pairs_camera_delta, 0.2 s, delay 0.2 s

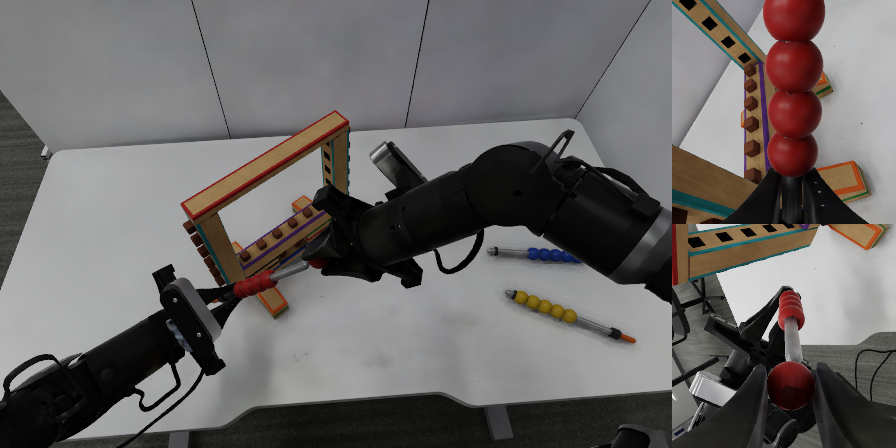R -14 35 466, -69 31 65, 67 60 43, 23. L -144 96 582, 54 -32 78, 45 89 6, 10. Camera 704, -1 -54 -84

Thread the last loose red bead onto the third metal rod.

R: position x=-9 y=+7 z=+12 rotation rx=-0.6 ry=+0.3 rz=-0.5 grip=-23 | L: position x=+0 y=+0 z=+0 grip=-10
